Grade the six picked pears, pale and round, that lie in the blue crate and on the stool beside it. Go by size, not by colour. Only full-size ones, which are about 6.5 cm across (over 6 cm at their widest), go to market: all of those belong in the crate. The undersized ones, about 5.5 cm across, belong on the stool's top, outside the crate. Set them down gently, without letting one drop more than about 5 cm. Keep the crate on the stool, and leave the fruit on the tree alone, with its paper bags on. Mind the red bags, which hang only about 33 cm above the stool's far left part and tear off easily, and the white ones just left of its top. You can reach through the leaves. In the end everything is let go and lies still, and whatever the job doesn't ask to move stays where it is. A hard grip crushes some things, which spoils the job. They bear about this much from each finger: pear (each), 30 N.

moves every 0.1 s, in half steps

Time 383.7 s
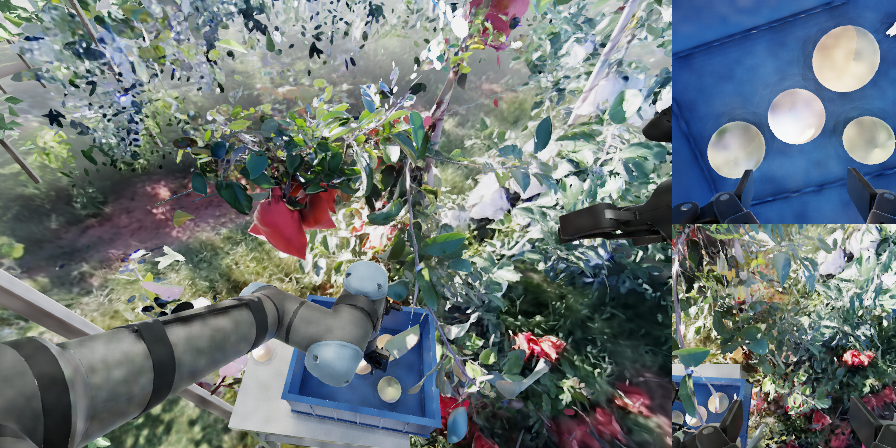C547 R583580313504587549600500490088 L504685306494599487593500463079

L577478473501402499500
L577480473500402500500
L575482474500402500500
L575492474500406500500
L573500474500410500500
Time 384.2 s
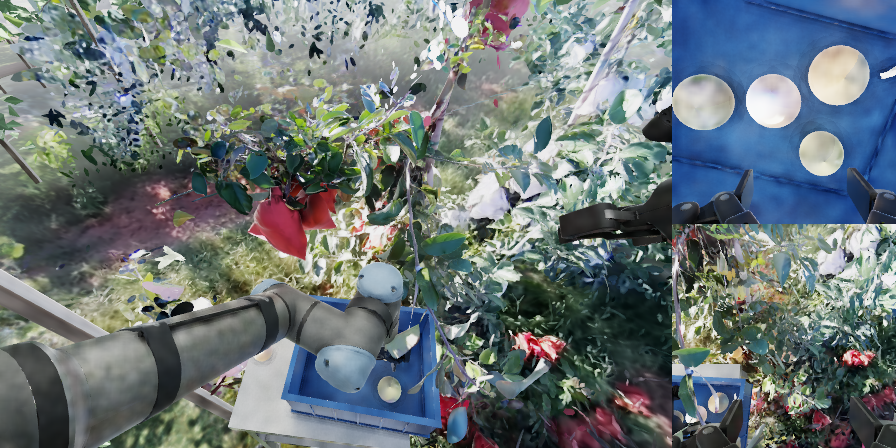C547 R583580313504587549600500490088 L514682301501599486599501513079

L560520478501428499500
L547540480501446499500
L530538485501466499500
L517530489500480500500
L510518493499490499500
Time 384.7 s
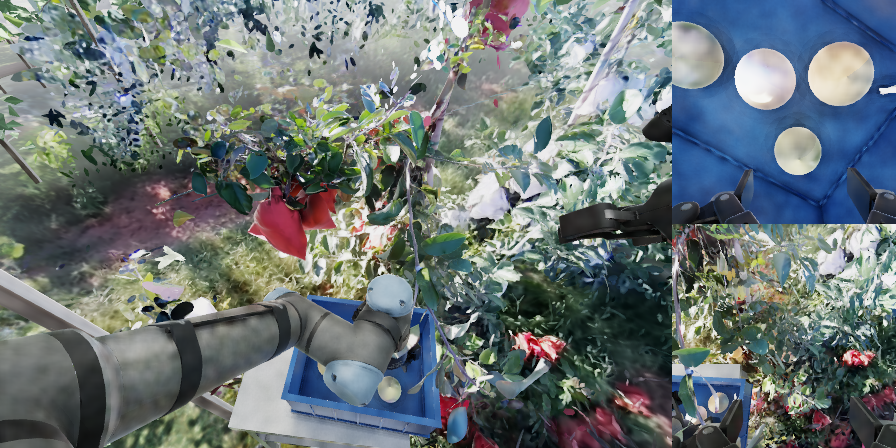C547 R583580313504587549600500490088 L521686299505599487592500539079

L506510497
L503506497
L501504499
hold
hold
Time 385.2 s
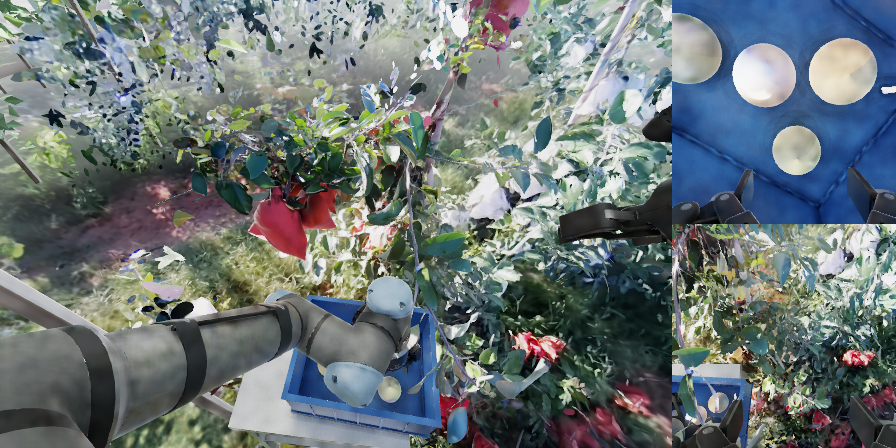C547 R583580313504587549600500490088 L521687299506599487592500540079

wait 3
L504530496
L506562492
L507590487
L507608485
L507600485
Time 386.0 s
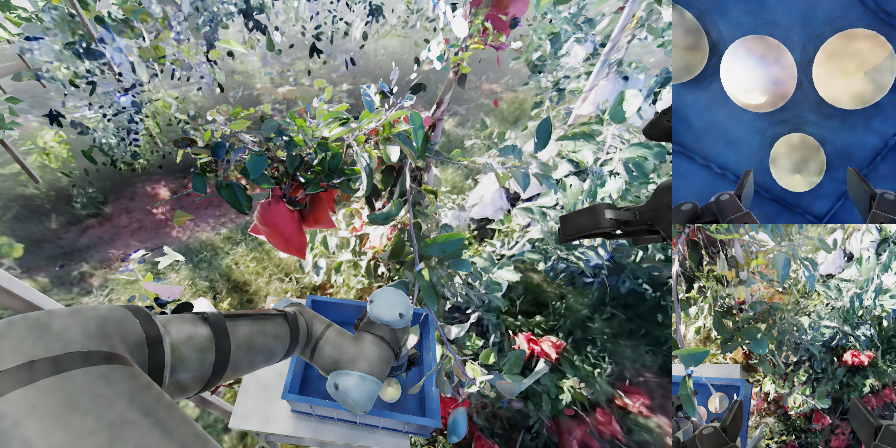C547 R583580313504587549600500490088 L522697298506599487592500540079

L507586487
L504558490
L503536494
L501520496
L500510497
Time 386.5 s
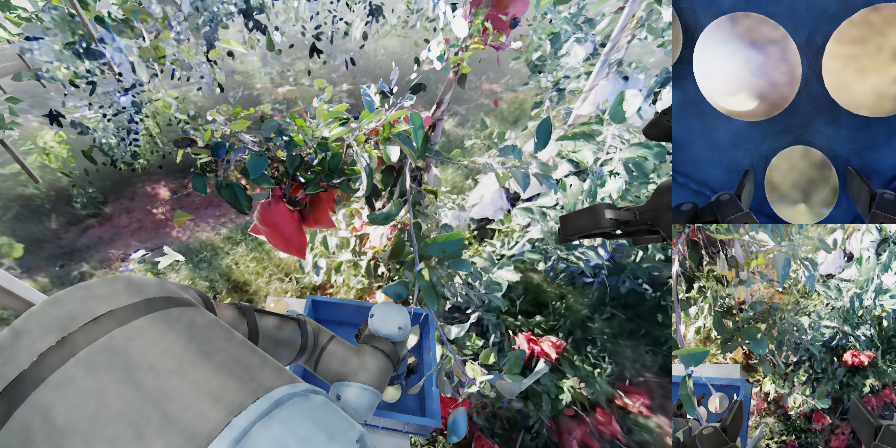C547 R583580313504587549600500490088 L522705296506599487592500540079

L501504499
hold
hold
hold
hold
L500498500501500501478
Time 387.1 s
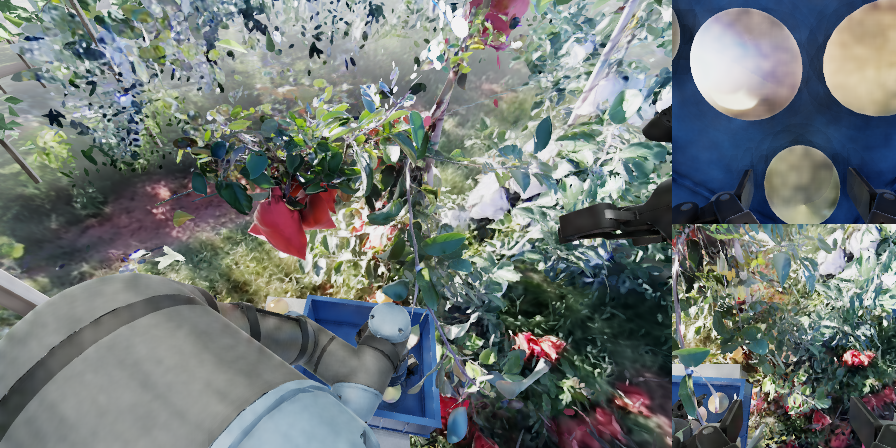C547 R583580313504587549600500490088 L522706296506599487592500540079

L500498500501500501478
L500498500500500500478
hold
L500488503500500500490
L500480503
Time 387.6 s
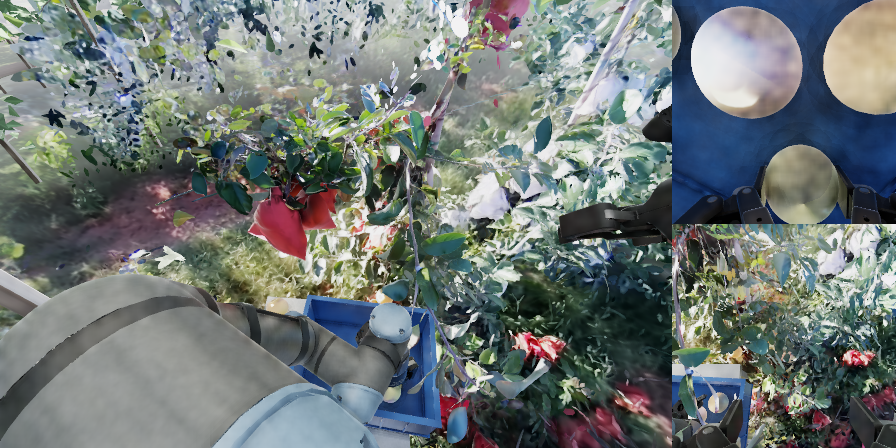C547 R583580313504587549600500490088 L523705296505599487592500540057

L500462503
L501450501
L500444500
L500442500
L500456500
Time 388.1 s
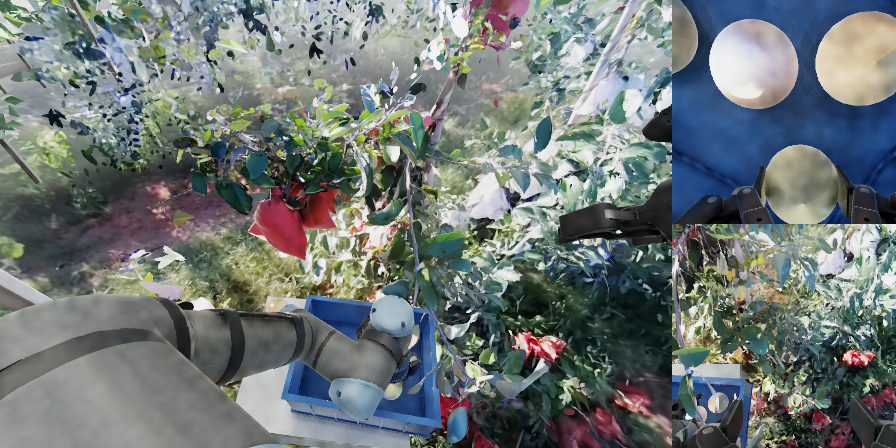C547 R583580313504587549600500490088 L523698296505599487592500540057

L500470500
L500484500
L500492500
hold
hold
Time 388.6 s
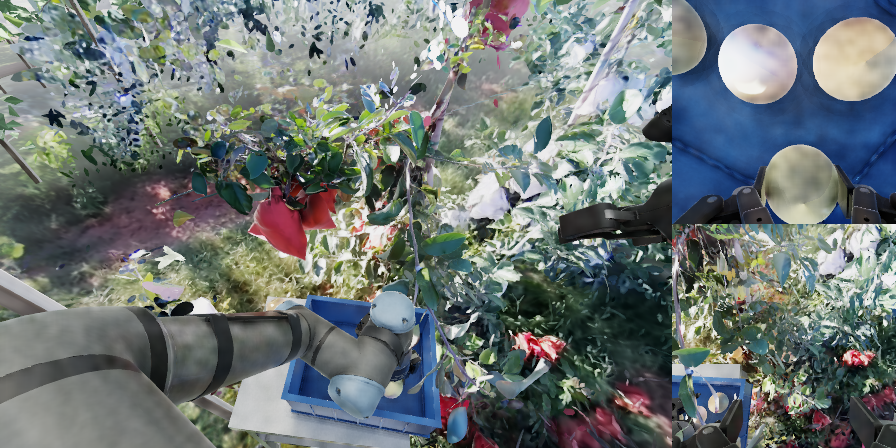C547 R583580313504587549600500490088 L523695296505599487592500540057

hold
hold
hold
hold
hold
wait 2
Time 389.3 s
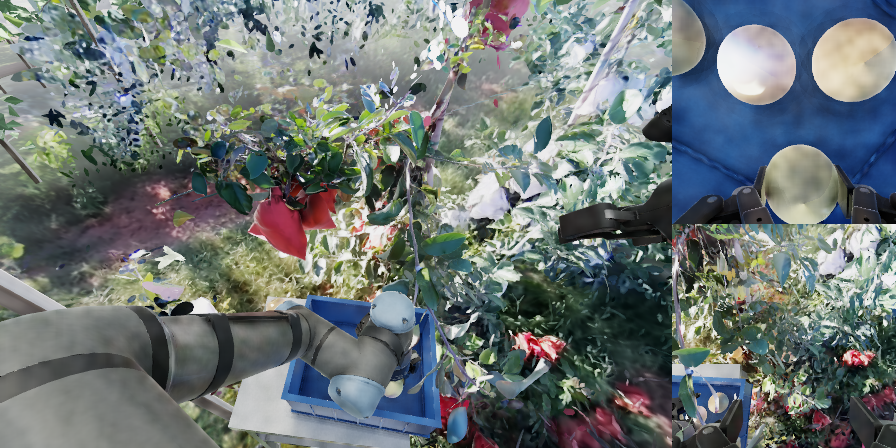C547 R583580313504587549600500490088 L523696296505599487592500540057

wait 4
L489476503
L479454504503498500500
L448424509504494501500
L419402514507490502500
L391392514508486503500
L370388512510484504500
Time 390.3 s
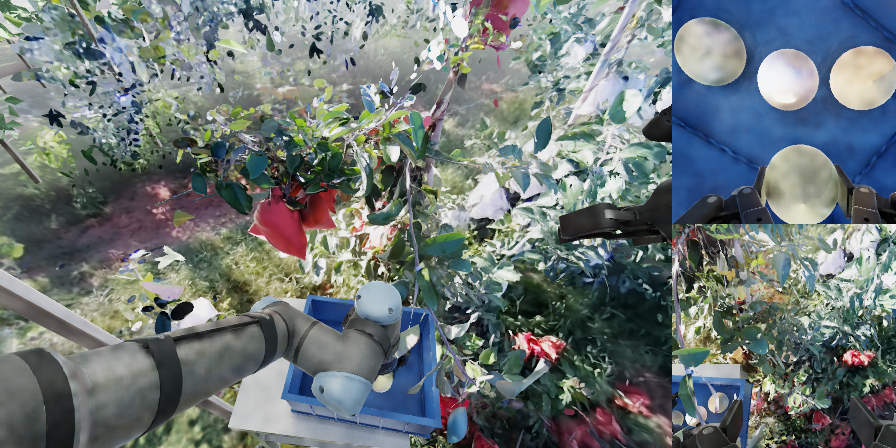C547 R583580313504587549600500490088 L516686297505599489590500543057

L354392505510482504500
L343398499510482504500
L335410490508482503500
L329418485506480503500
L323432485504480504500
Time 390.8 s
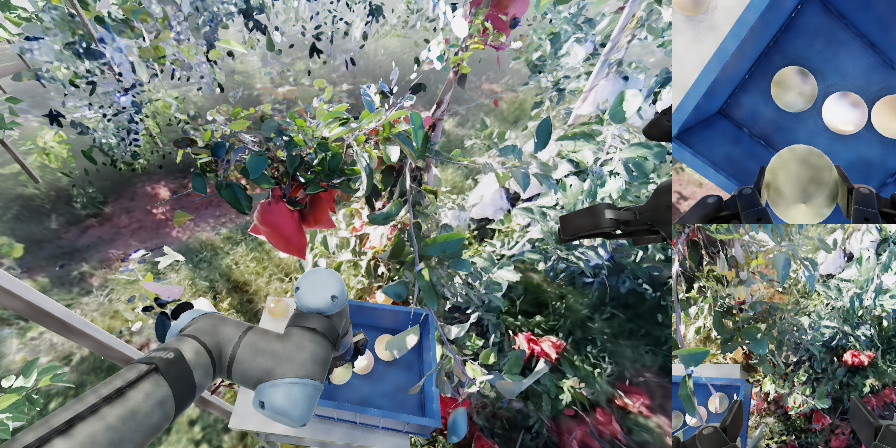C547 R583580313504587549600500490088 L490670298504600494586500552057

L321442487501480504500
L316462494499480504500
L315478499496480504500
L320512504493480504500
L326544507491480506500
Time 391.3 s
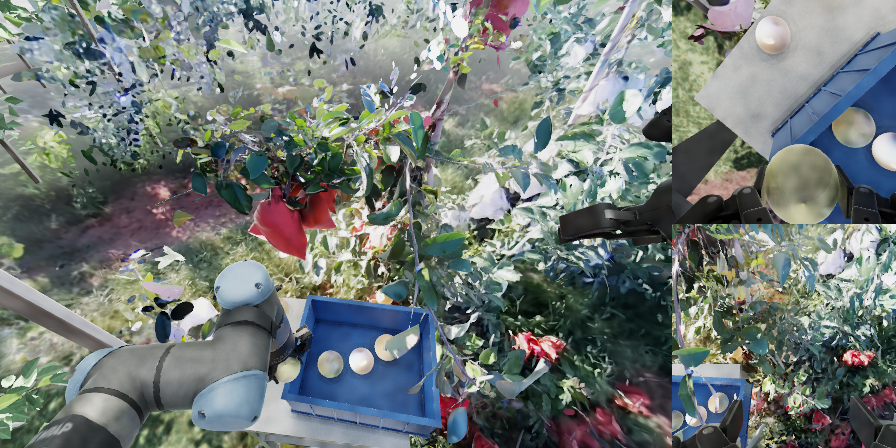C547 R583580313504587549600500490088 L466664297503600494580502560057

L351586508491482506500
L373618507490482507500
L408648503490486507500
L436666500490488507500
L465666498491490506500
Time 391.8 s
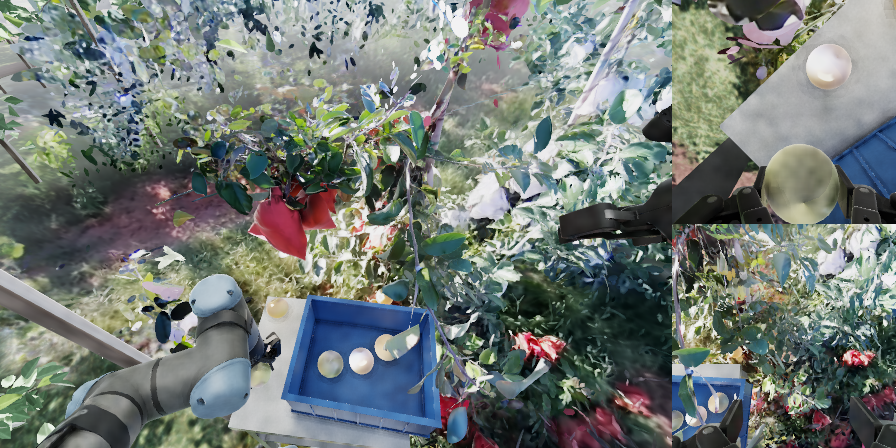C547 R583580313504587549600500490088 L445683299500599488574508567057

L485662496493492504500
L494638494496496504500
L499614496
L501586496
L500564497
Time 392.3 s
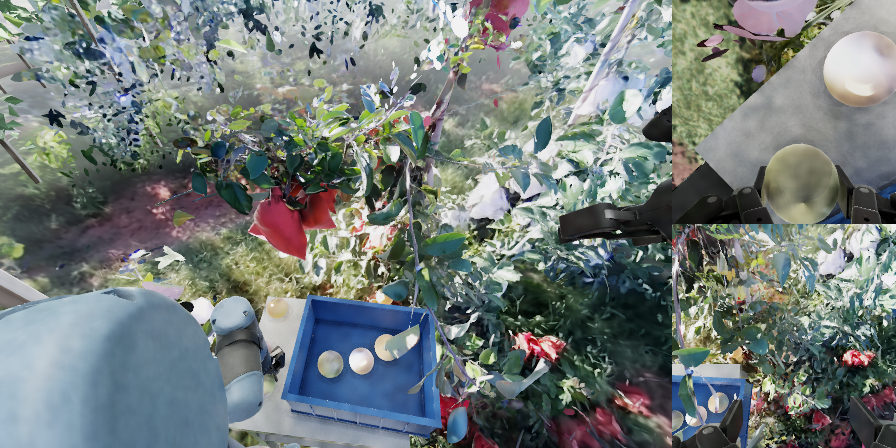C547 R583580313504587549600500490088 L444703298499599486572511568057

L501542499
L500526500
L500514500
L500506500
hold
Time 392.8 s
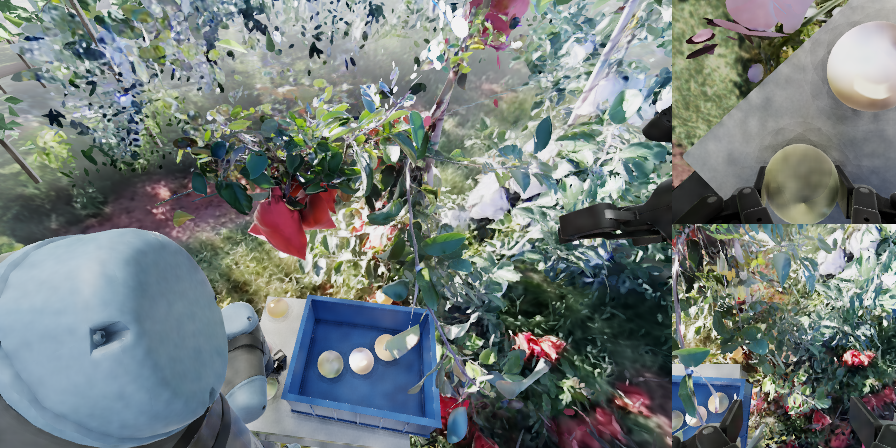C547 R583580313504587549600500490088 L444707298498599486572511568057

hold
hold
L500500500500500500514
L499500501500500500514
L500476503500500500514
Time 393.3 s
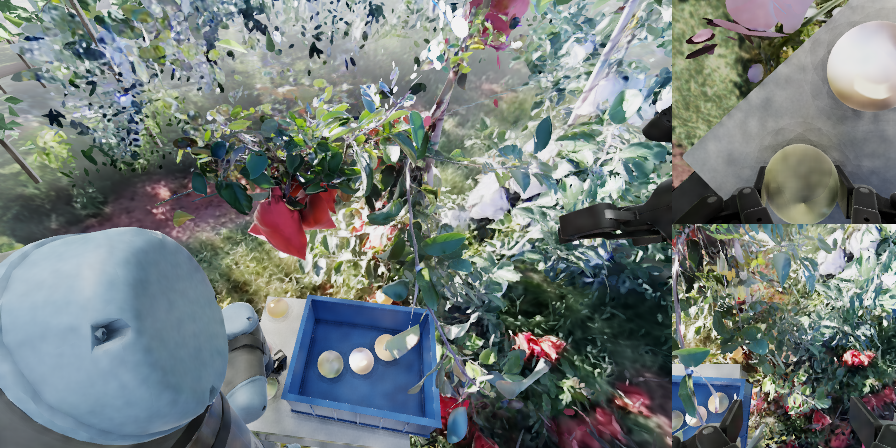C547 R583580313504587549600500490088 L444707298498599486572511568057

L501454507500500500514
L492418532500492494500
L486390558500484492500
L477390600497466483510
L470396635498452477510
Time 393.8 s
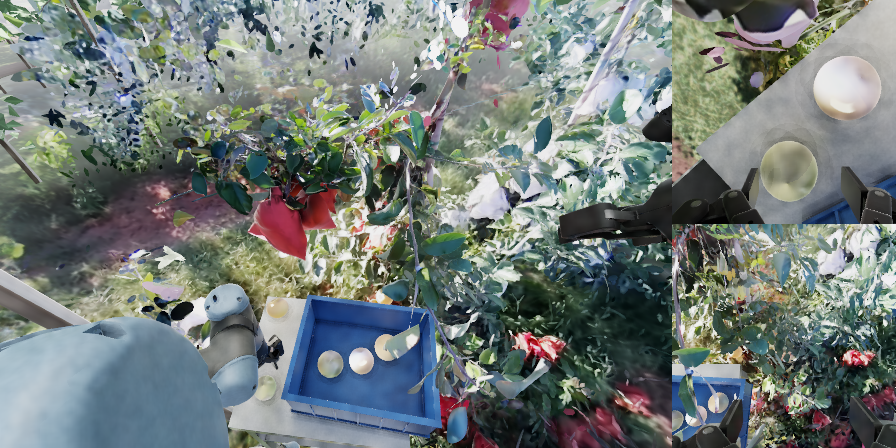C547 R583580313504587549600500490088 L443696304503599485568509572071

L465412662496438470510
L462426682496430467510
L463440692495426463500
L463450700495424463500
L470468696495424463500
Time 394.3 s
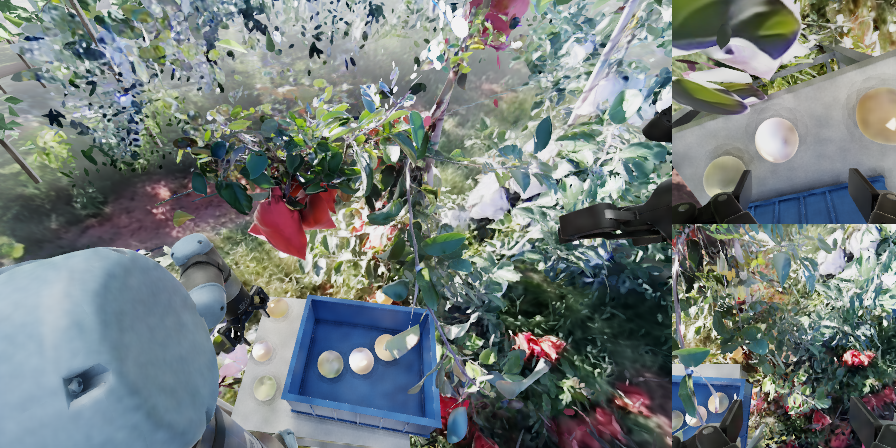C547 R583580313504587549600500490088 L438685331524596488540502592081

L476484693493426465500
L491512648495442472500
L504534608496458479500
L507534565499474487500
L507526535499486493500
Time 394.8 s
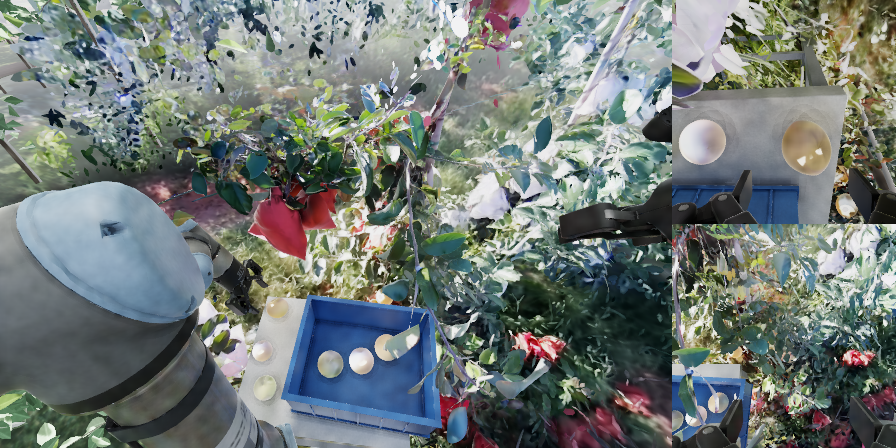C547 R583580313504587549600500490088 L437687351539592494513500599081

L504516518500492497500
L501508510
L501502507
L501500504
hold
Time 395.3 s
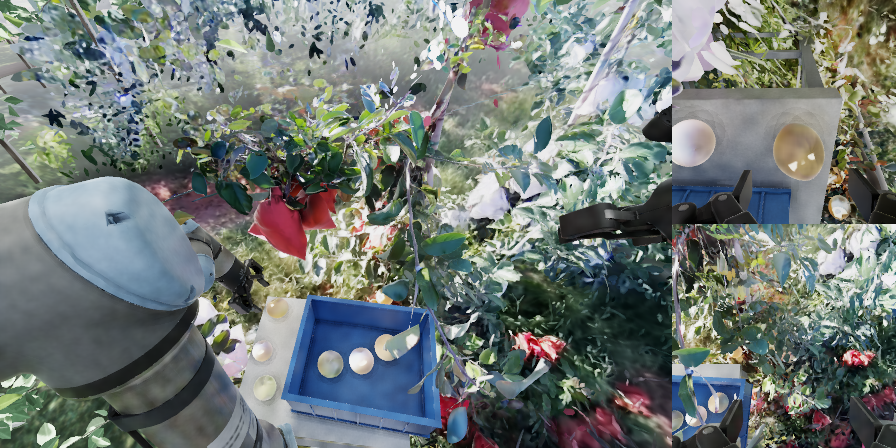C547 R583580313504587549600500490088 L437689353540591495510500599081

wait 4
L513530502
L527560502
L540588501
L547606496
L544598496
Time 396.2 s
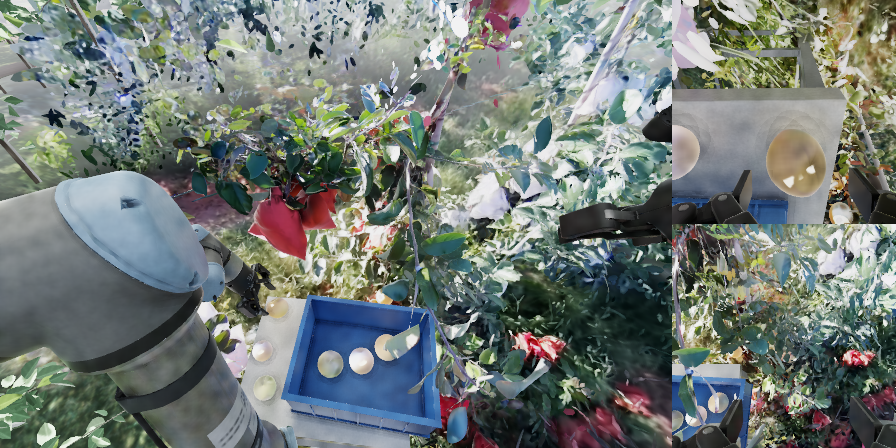C547 R583580313504587549600500490088 L441697354540592496510500599081

L538584494
L526558495
L517536495
L510520496
L506512497
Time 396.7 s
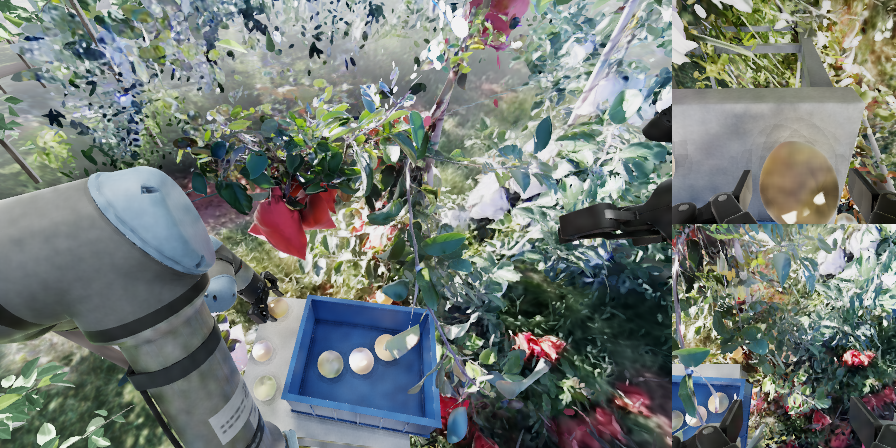C547 R583580313504587549600500490088 L445705353540592496511500599081

L503506497
L503504497
hold
hold
hold
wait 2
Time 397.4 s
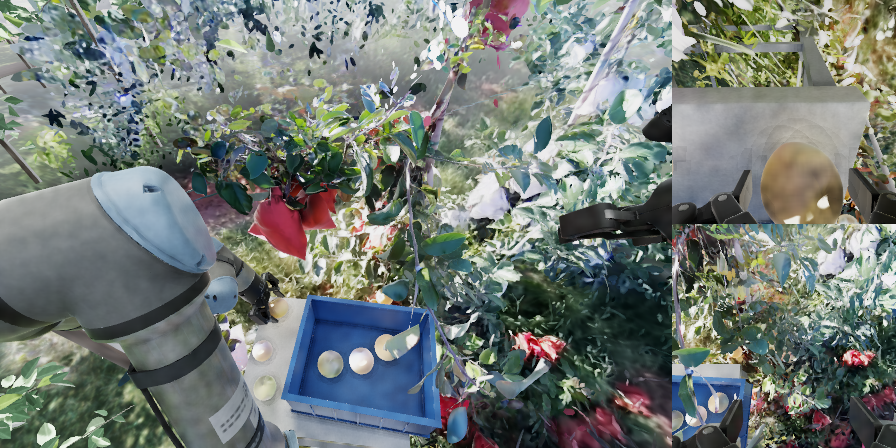C547 R583580313504587549600500490088 L445706353540591496510500599081

L499498501500500500480
L499498501500500500480
L499498501500500500480
L499496501
L497488503500500500492
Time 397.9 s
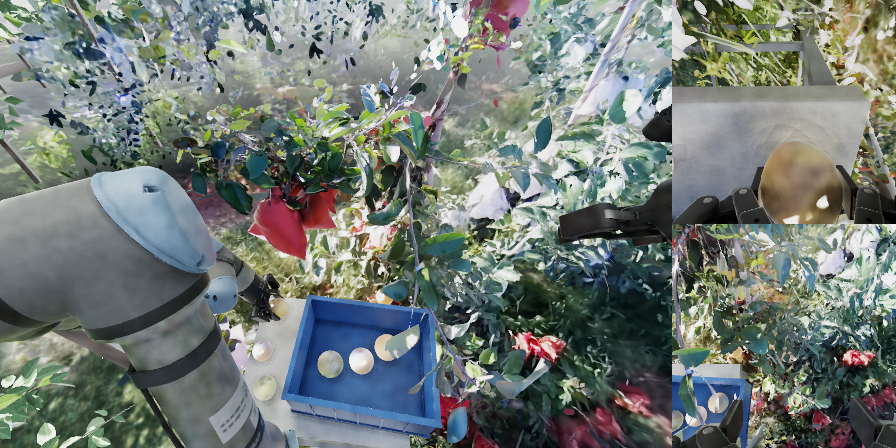C547 R583580313504587549600500490088 L445706353540591495510501599061

L499480501
L499464501
L499450501
L499444501
L499442501
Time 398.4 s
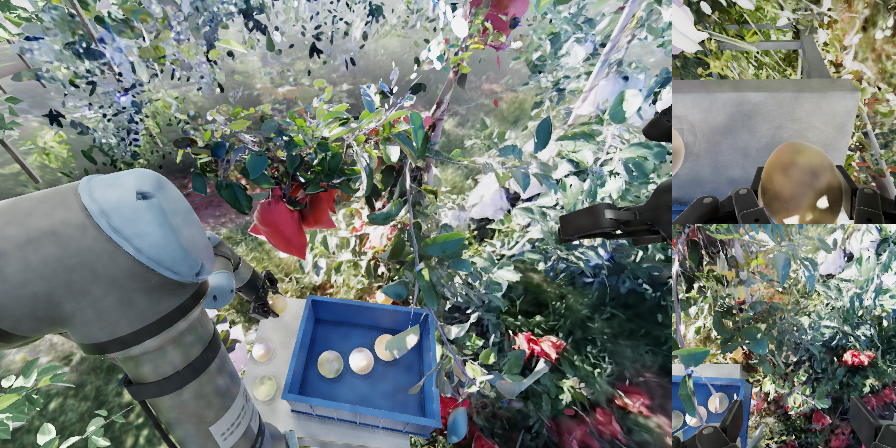C547 R583580313504587549600500490088 L445701353540591495511501599061

L497456500
L499472499
L499484499
L500492500
hold
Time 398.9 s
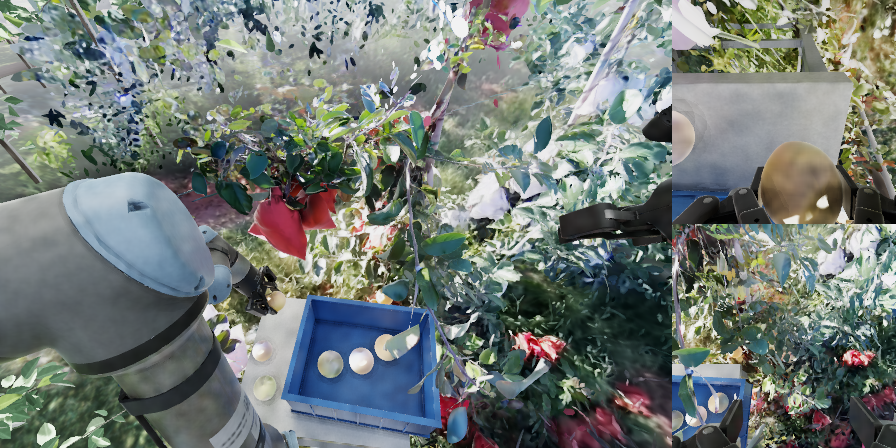C547 R583580313504587549600500490088 L445696353540591495511501599061

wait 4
L500478489501502499500
L503456477504504499500
L511426448507510496500
L518404418510516496500
L533388396513522496500
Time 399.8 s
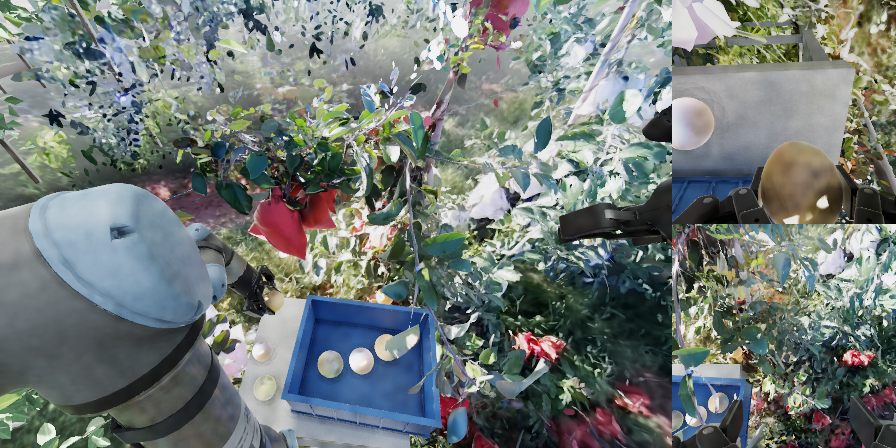C547 R583580313504587549600500490088 L446688348541591496514498599061

L543380380514526497500
L559380374513530499500
L570384371513532502500
L588396370511536503500
L602406370510538504500
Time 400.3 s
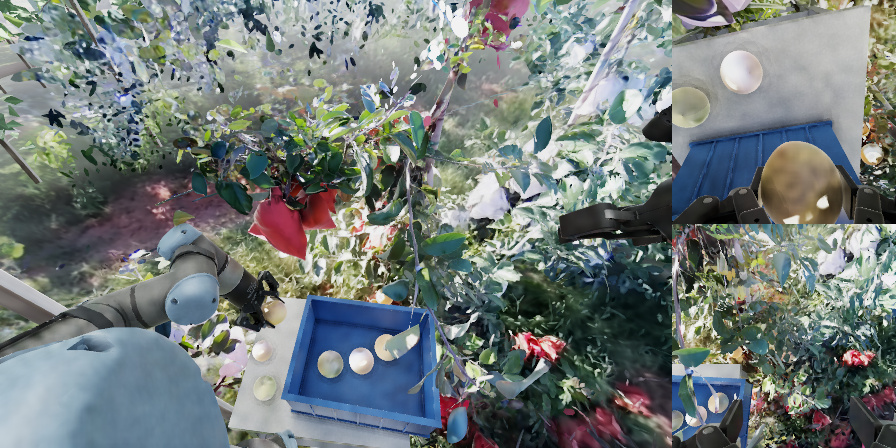C547 R583580313504587549600500490088 L455670330541591496529491595061

L622434373507540507500
L635456378506542509500
L647488388504544510500
L654512395503544511500
L660536406501544513500
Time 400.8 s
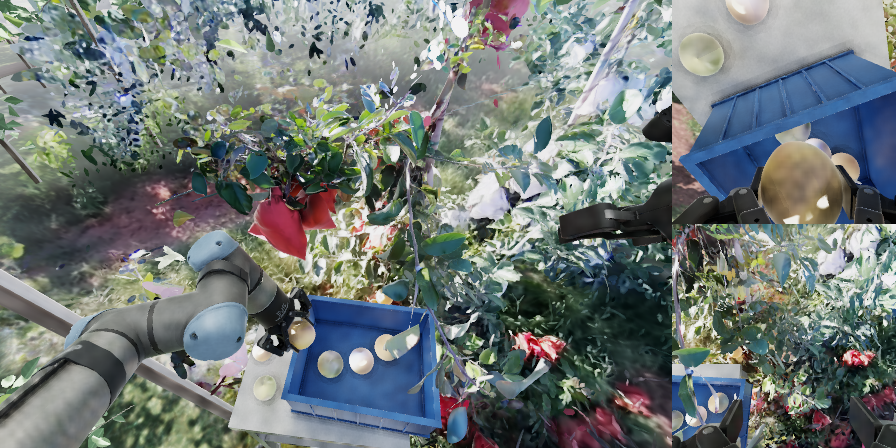C547 R583580313504587549600500490088 L475664313535593491550490586061

L661554416500544514500
L662570426497544514500
L662580432496544515500
L659590440494542514500
L659596449494542514500
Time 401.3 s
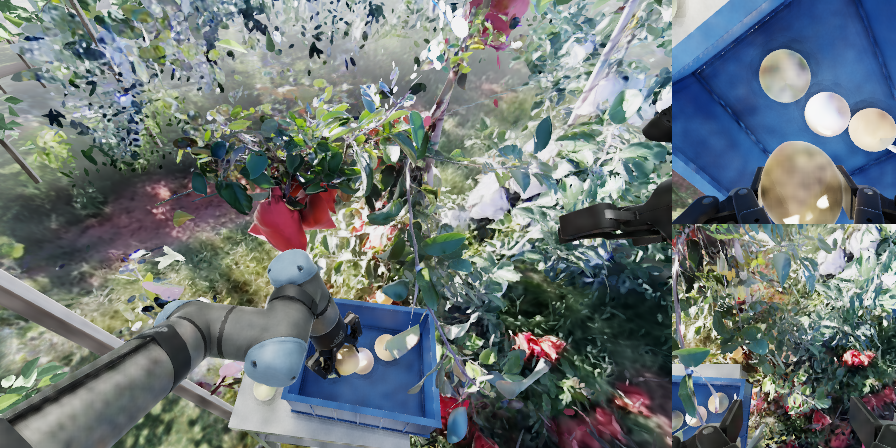C547 R583580313504587549600500490088 L499674302525595483568496573061

L655608456494540514500
L651618460493540515500
L628626468494534514500
L608632473494528511500
L577620481497520508500
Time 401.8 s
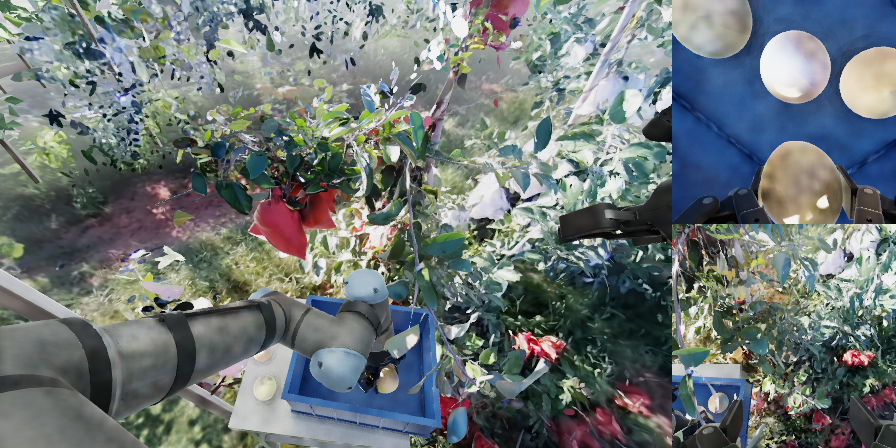C547 R583580313504587549600500490088 L520691297514596476581503559061

L551606487497514506500
L528584492499508504500
L514566495
L507546496
L503530497
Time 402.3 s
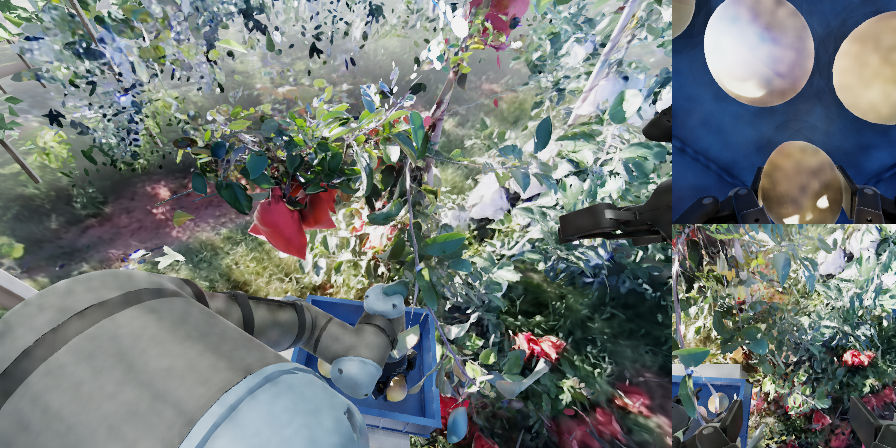C547 R583580313504587549600500490088 L525703296511596475583505555061

L501518499
L500510497
L500506497
L500504497
hold
